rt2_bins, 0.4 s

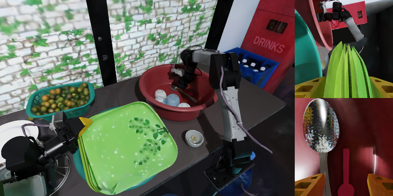R 487 -463 45, 19 -7 -98, 30 -94 13, 48. L 283 128 238, 21 -98 6, -17 2 99, 46. Camera -87 117 651, 65 -36 -67, -48 -88 0

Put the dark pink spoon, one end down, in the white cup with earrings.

0 128 129 127 128 128 128 121 128 128 128 128 128 128 250
